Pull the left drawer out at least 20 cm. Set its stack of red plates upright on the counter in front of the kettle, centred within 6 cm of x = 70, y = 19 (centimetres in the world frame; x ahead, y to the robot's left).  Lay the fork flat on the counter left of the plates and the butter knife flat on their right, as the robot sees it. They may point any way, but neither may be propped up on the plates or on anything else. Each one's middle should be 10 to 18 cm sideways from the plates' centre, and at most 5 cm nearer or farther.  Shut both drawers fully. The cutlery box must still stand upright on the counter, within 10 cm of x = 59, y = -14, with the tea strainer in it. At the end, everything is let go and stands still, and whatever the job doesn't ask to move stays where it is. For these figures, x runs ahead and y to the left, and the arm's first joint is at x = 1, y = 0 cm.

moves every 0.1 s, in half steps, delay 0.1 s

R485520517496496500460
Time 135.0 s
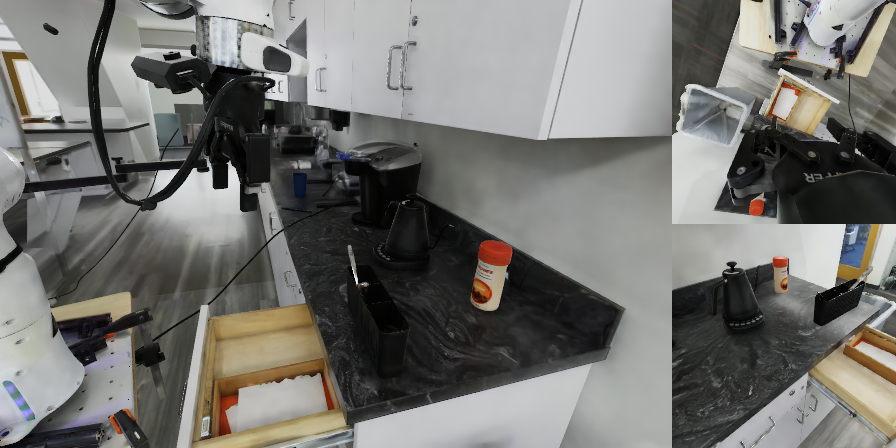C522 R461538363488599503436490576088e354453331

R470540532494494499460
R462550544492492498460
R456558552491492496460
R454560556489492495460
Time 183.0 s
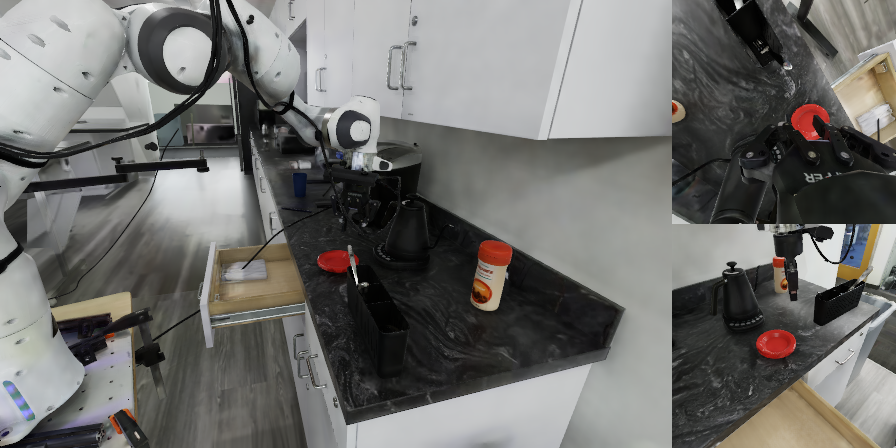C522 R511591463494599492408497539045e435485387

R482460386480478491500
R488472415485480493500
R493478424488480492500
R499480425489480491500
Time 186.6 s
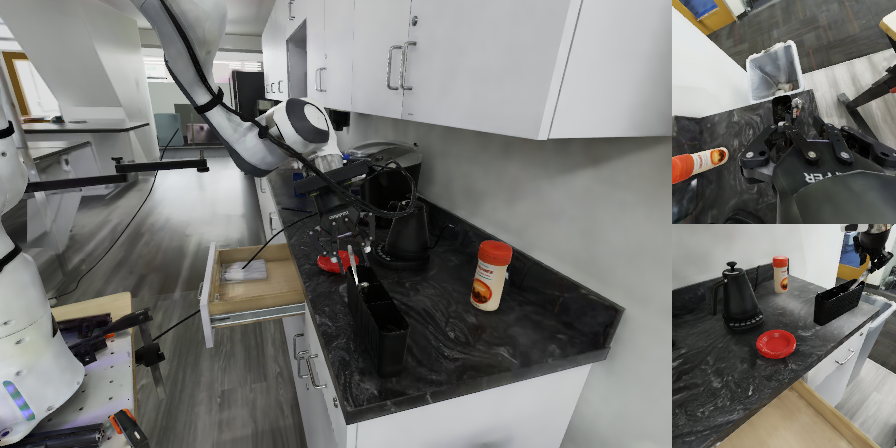C522 R509579390531581451405531491045e409456366

R505502503
R504504500
R503506499
R503506499
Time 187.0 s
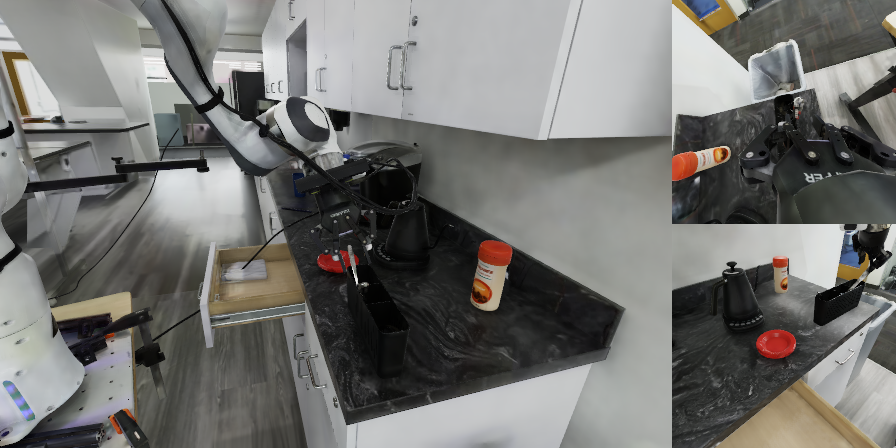C522 R510579390532581451406532491045e409456366

R503506499
R502504501
hold
hold
hold
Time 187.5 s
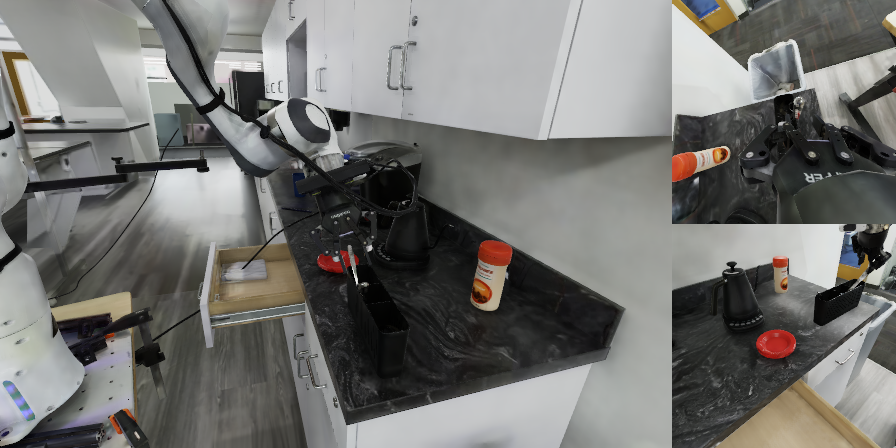C522 R510579390532581451406532491045e410456367

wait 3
R506518487502502501500
R515534478502504501500
R523550469
R528560467503504499500
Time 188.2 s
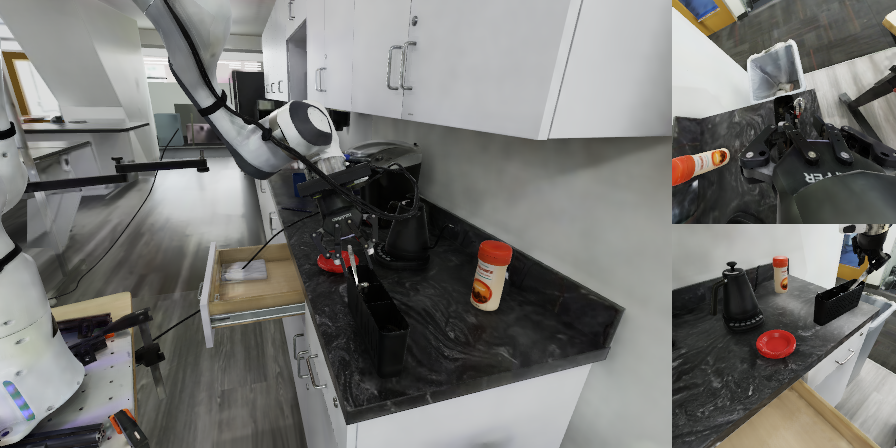C522 R511581389531581451405531492045e411457367

R526556472
R521546479
R513528491
R510514498
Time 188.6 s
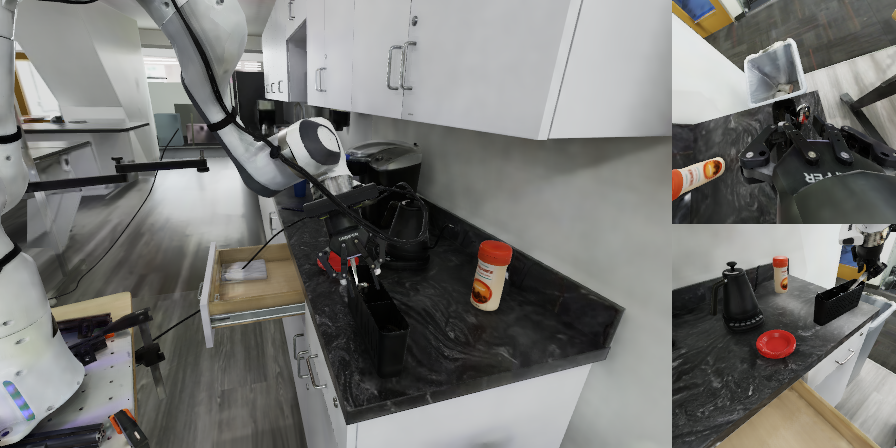C522 R513589384530581450405531494045e416460368

R505504503
R505500503
R504500502503500499460
R504502502503500499460
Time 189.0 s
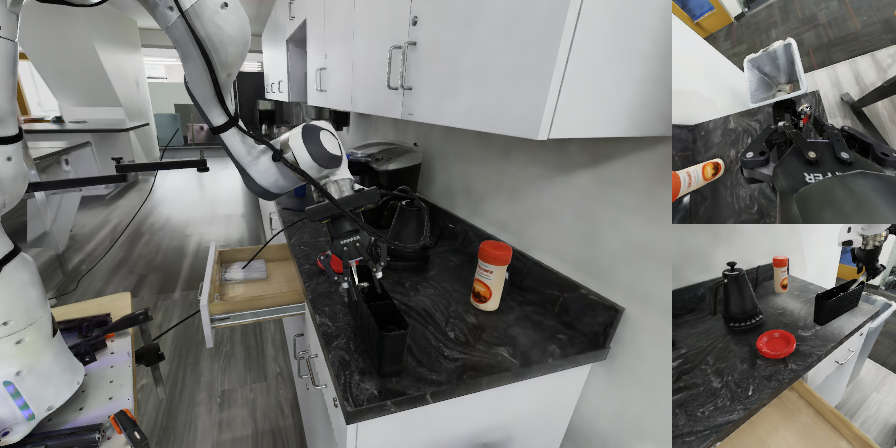C522 R514590384530581450405532494044e417460368

R502502501502500501460
R500502500502500501467
R500502500502500501476
R500502500502500501483
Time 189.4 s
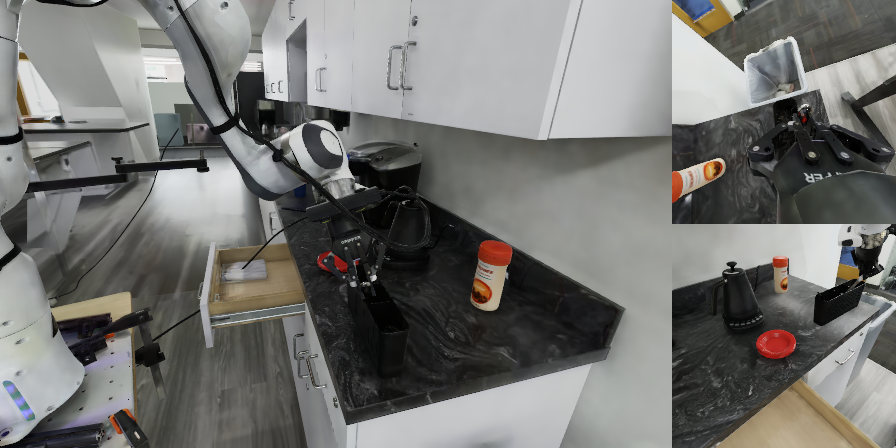C522 R515590384530581451405532494018e417460368

R499502502502500501483
R497502501502500501483
R496482494
R492460488
R489430477
R483402470
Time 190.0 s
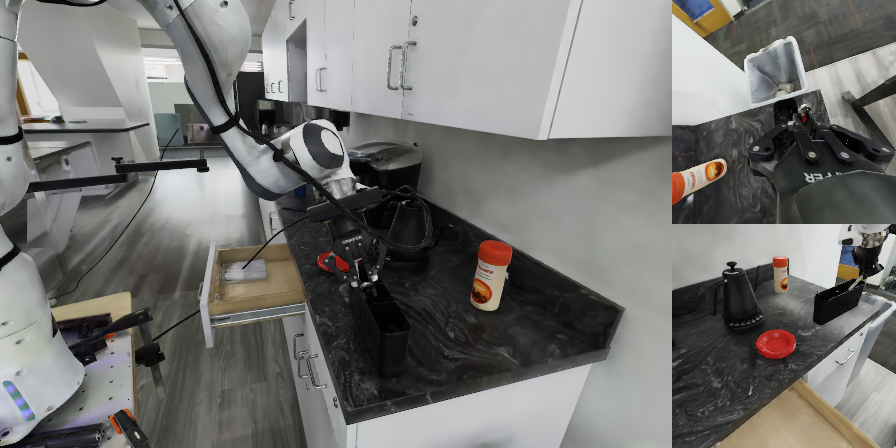C522 R515590383531582451406532495017e417460367

R471376462
R459358455
R452362451496500505490
R447370453496500505490
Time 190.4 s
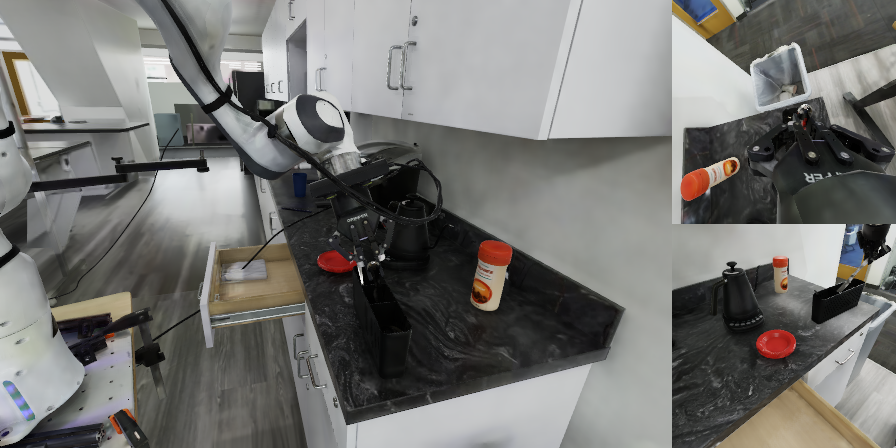C522 R517574379532582453406534495017e409455363

R451412464497500507490
R454450475497500507490
R459478483497500507490
R464494488497500507490
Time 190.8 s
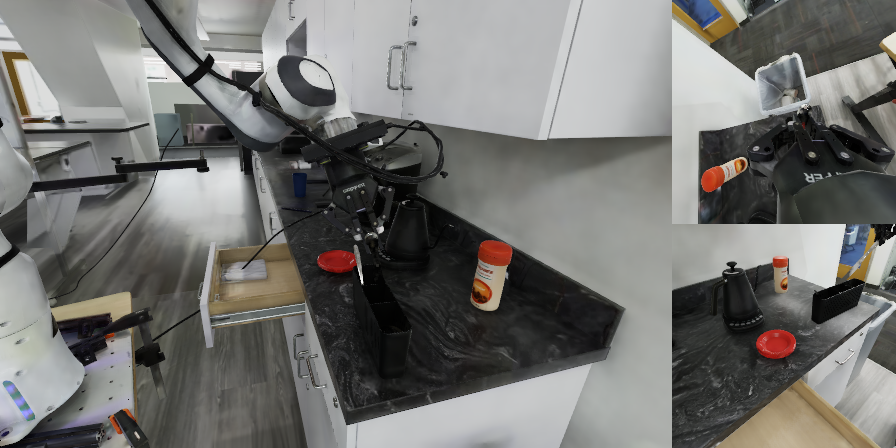C522 R515561376533582452406535495017e400451359

R469494490497500507490
R471492491497500507490
R477488494
R481488498
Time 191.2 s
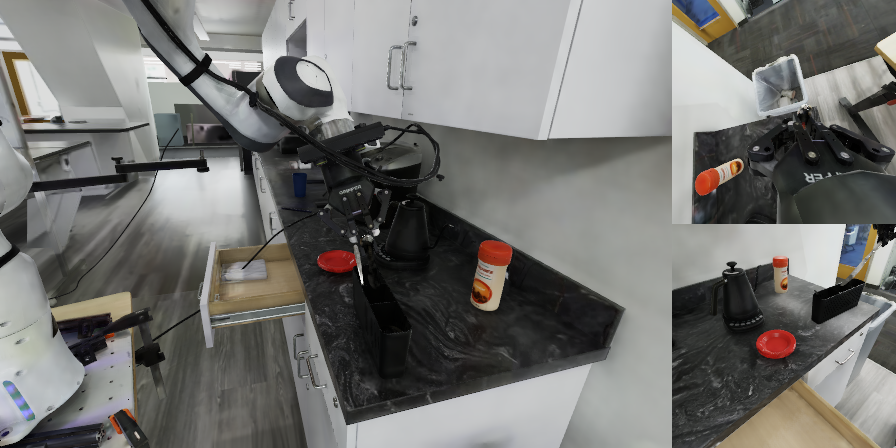C522 R513562374531582451406532495017e399451359

R488490501
R492496503
hold
hold
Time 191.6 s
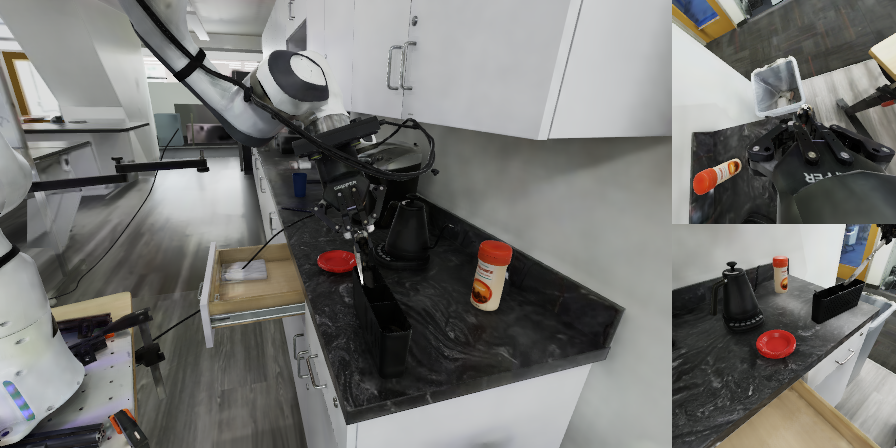C522 R510560374530582451405531494017e397450358

R504504500
R504502500
R504502500
R504502500
R504502500
R504502500
R504502500
R504502500
R506502501
R506502501
R505502503
R505502503
R505502503
R505500503
R505500503
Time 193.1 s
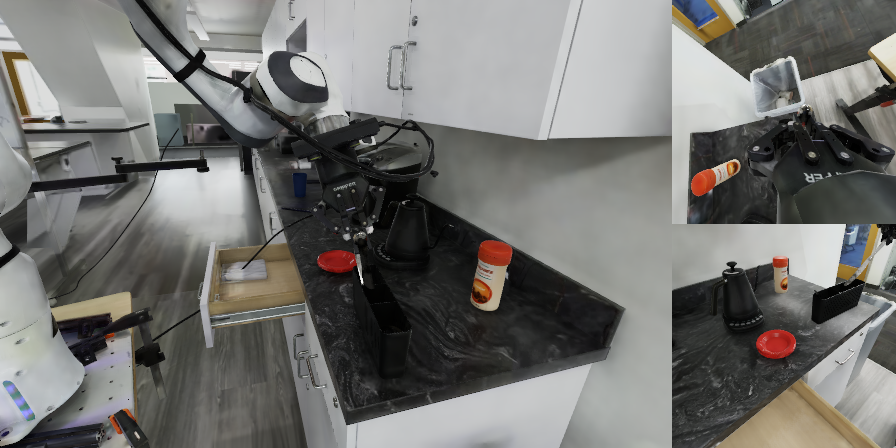C522 R510561374530582451405531494017e397450358

R504500502
hold
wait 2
R490500526512508499490
R478500552521518497490
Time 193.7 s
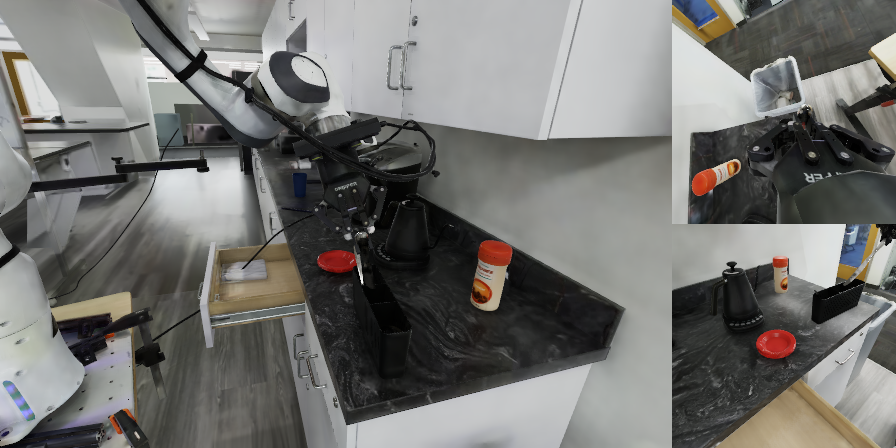C522 R511561374529582451405531495017e397451358

R468500575530528496490
R462498588534532494490
R468498569527526495490
R469498572528526493490
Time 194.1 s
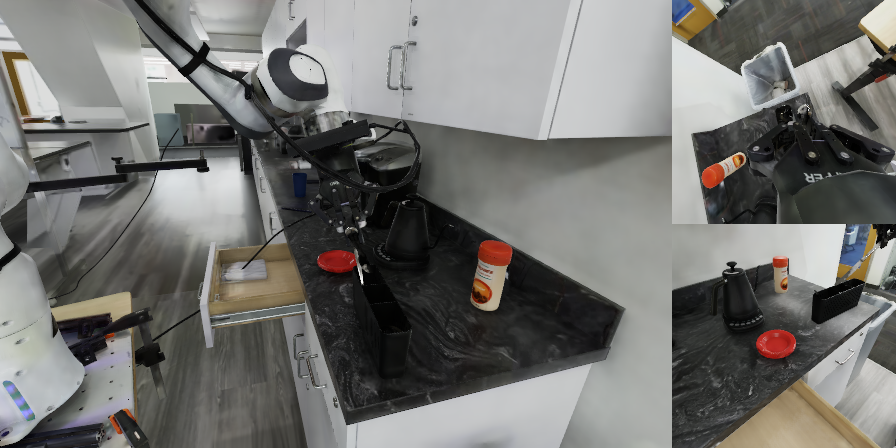C522 R507562383525587458405531508017e397451359

R468498575529530494490
R471496564527526495490
R472496571528526493490
R473500578530528492490
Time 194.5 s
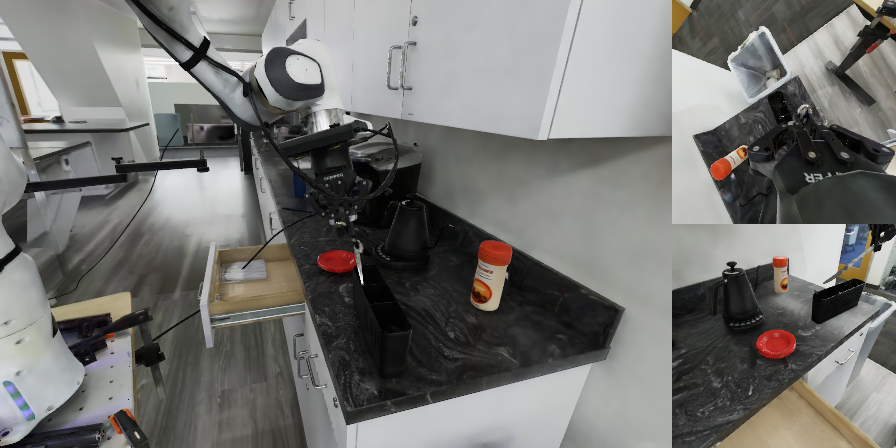C522 R504562394521592467408530525017e397451360

R475500568527526495490
R475504574527526495490
R477510580529528494490
R481510570527526495490
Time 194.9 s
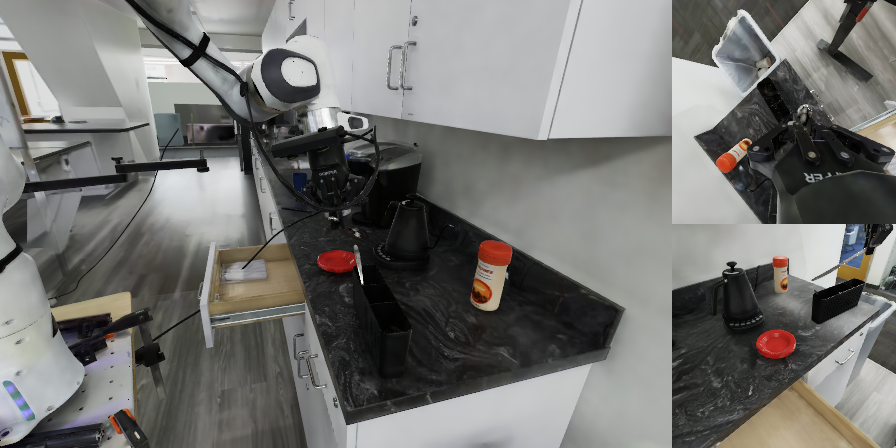C522 R501563404520595477413528540017e396451361

R481522575527528495490
R482532578529530494490
R483532569527526495490
R483542571527526495490
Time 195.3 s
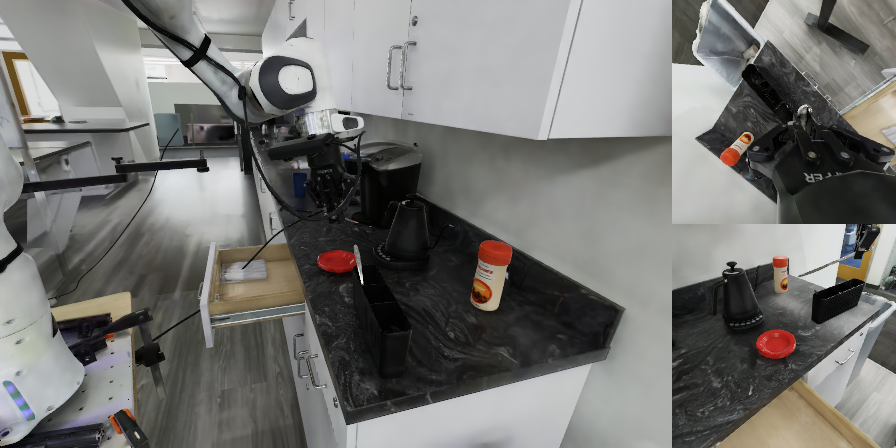C522 R499564416521597488420524555017e397451362

R483548571528528496490
R483548565527526495490
R484558563527526495490
R484566563527528495490
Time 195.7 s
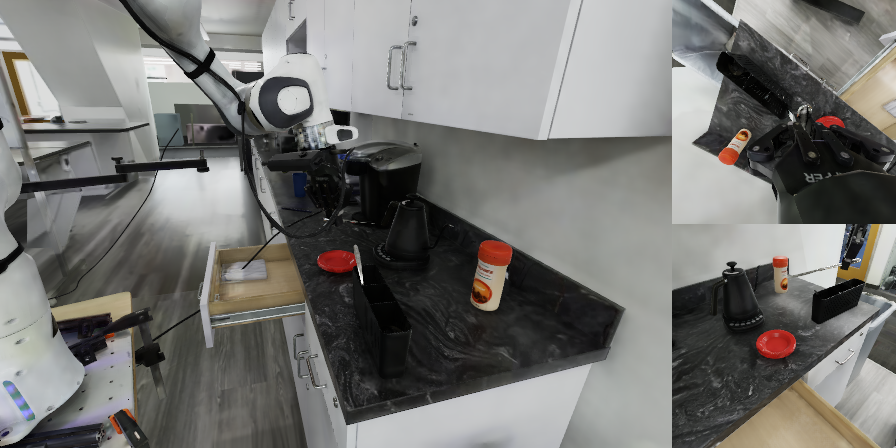C522 R499571428523597500429517568017e401453365

R485570561528528496490
R485578557526526496490
R488584550526526496490
R490590546523524497490
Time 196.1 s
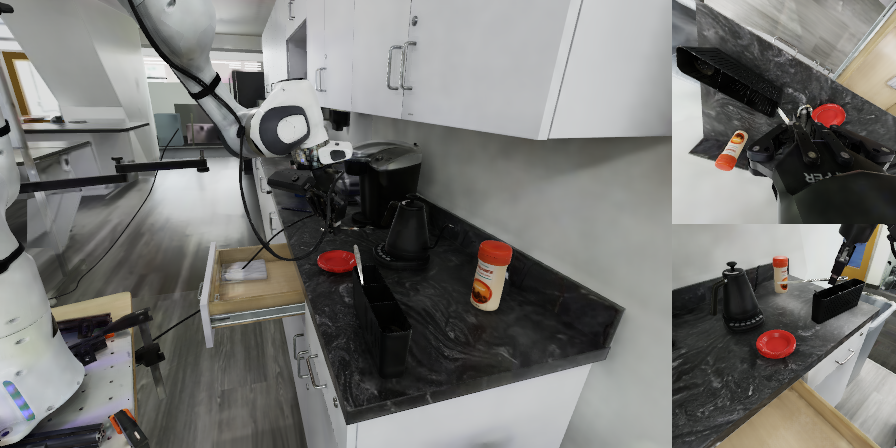C522 R498579437526596509437510577017e406455369

R490570531517518497490
R492574523514518498490
R496576518515518496490
R496586518517518497490
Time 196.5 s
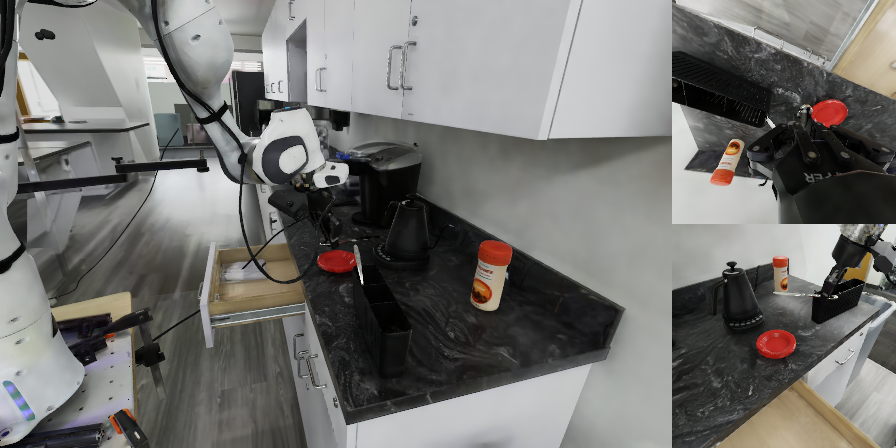C522 R498593443528595516447502584017e413461375

R493572515514514498490
R492578512513514500490
R494580513513514500490
R498582514514514498490
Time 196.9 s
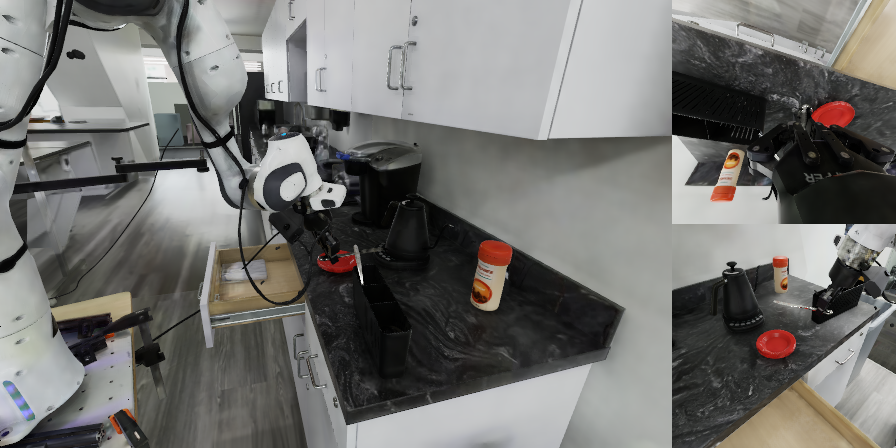C522 R497605445530593520453496588017e419467381

R499570513512512499490
R501564512509510500490
R501554512507508499490
R502544510507508499490
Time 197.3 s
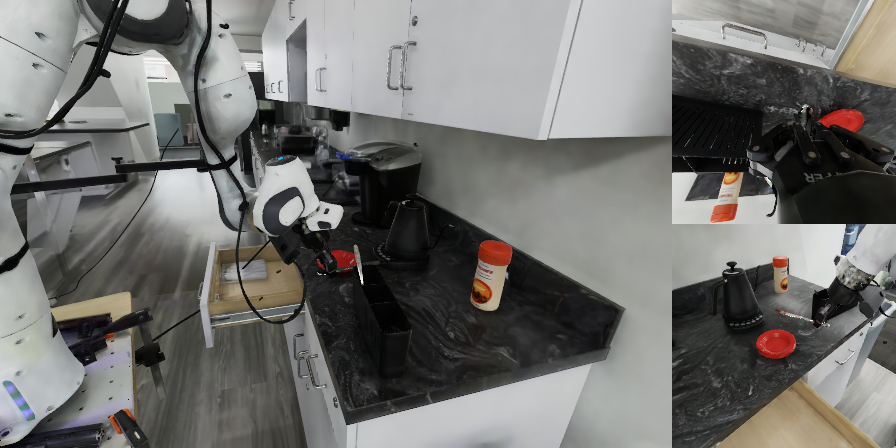C522 R497616446532592523457493590017e423473387

R502538510505506498490
R500532509504506500490
R499524506504506500490
R499520506504504500490
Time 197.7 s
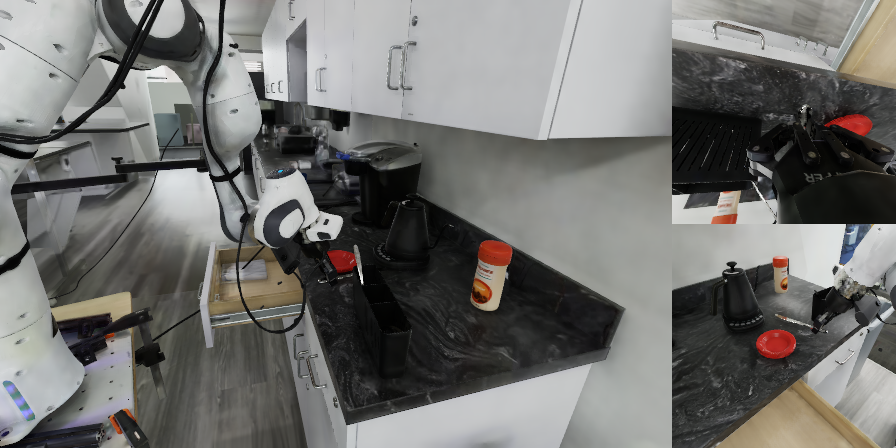C522 R497621447532592523458492591017e425478391

R498518504
R498518504
R498520504
R498514504
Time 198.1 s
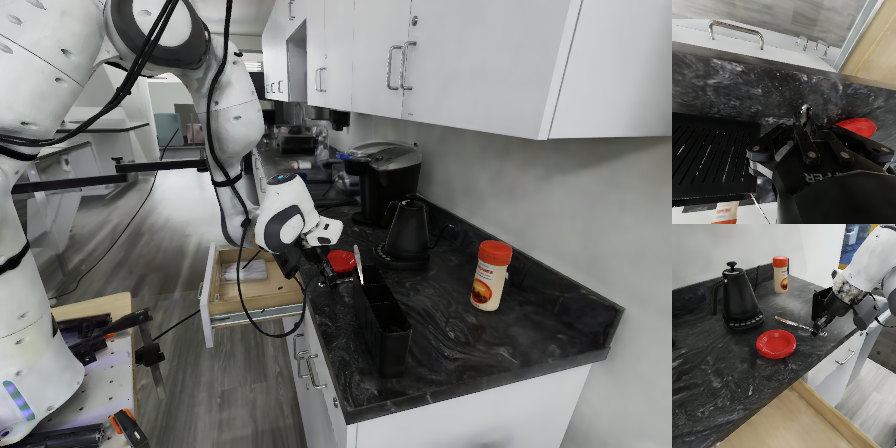C522 R497624447533592523459492591017e427480393

R498510504
R497504503
R497500503504504502523
R497498503504504502523
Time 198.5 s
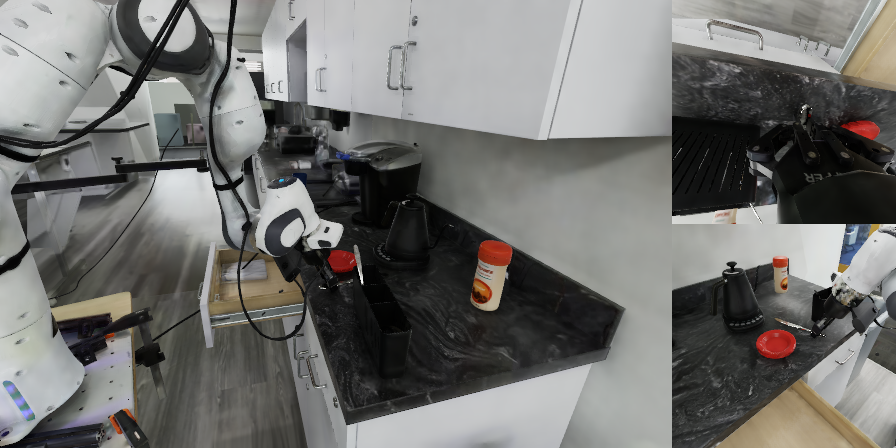C522 R498626447533592523459492591017e427481393

R495498502504504502523
R496500500504504502515
R494500499502502501506
R494502499
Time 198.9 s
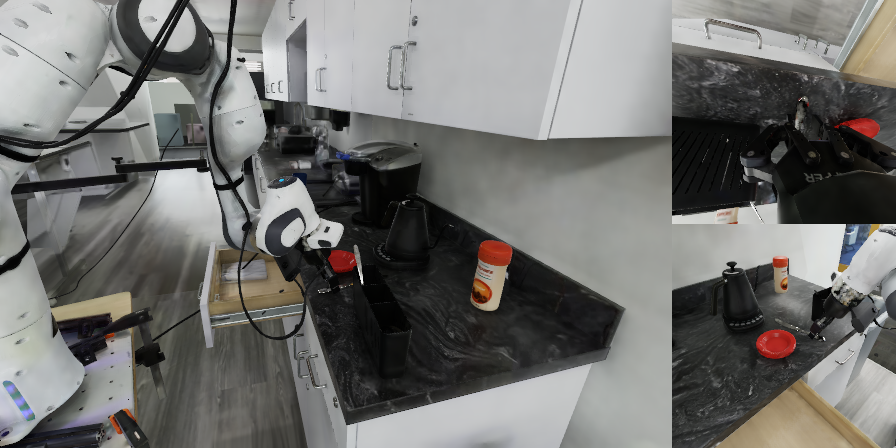C522 R498626448533591524460491591040e427482393

R492502498
R492502498
R492502498
R494500499
R496500498
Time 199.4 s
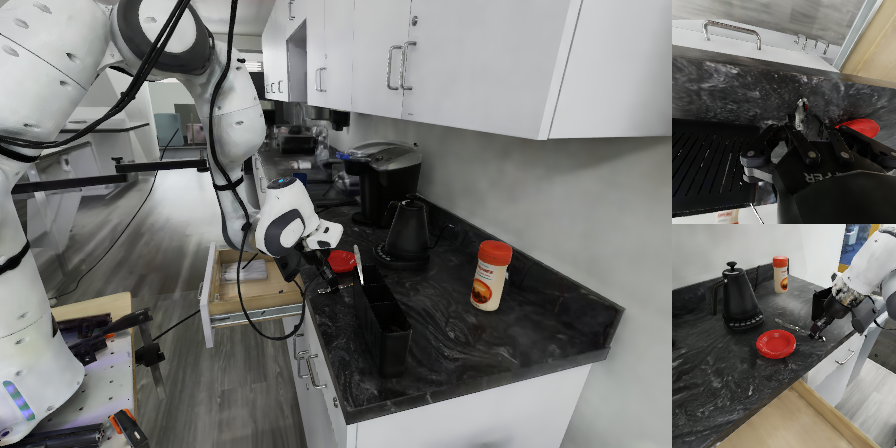C522 R498626448533591524460490591040e427482393

hold
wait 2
R494460499497498505500
R489424499496496509500
R473398496486488520500
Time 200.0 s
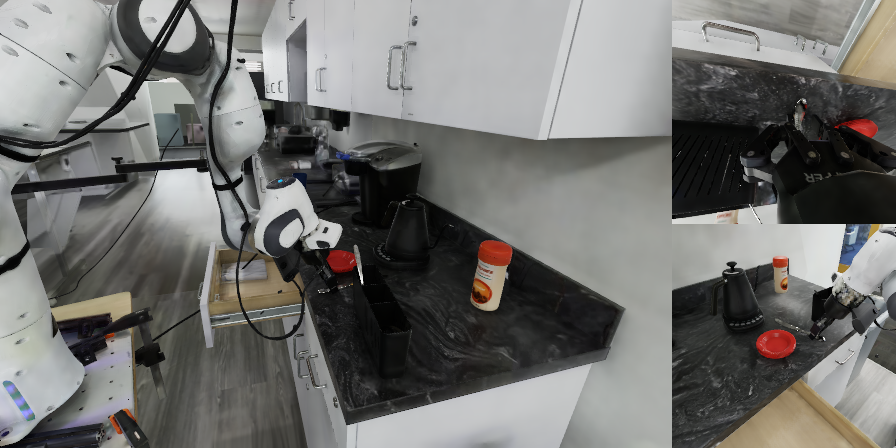C522 R497625449532591525460489591040e427480392

R461380489477480531500
R462370478476470533500
R470366469479462532500
R490376460486456525500
